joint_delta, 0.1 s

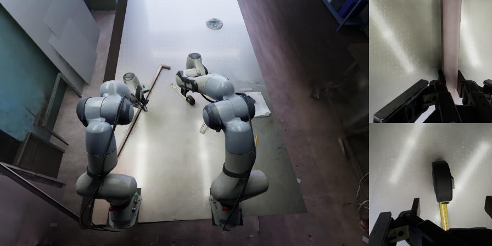R joints 12 38 5 -87 -2 126 -18, 687 -96 110, 1 3 -100, -56 83 2, 88. L joints -4 35 2 -110 -7 152 24, 654 256 19, 11 -4 -99, 35 94 0, 20. Camera -190 -29 1216, 50 -2 -87, -1 -100 2

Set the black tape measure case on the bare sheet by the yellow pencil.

R504504497513486481484500 L501501499500500500500480
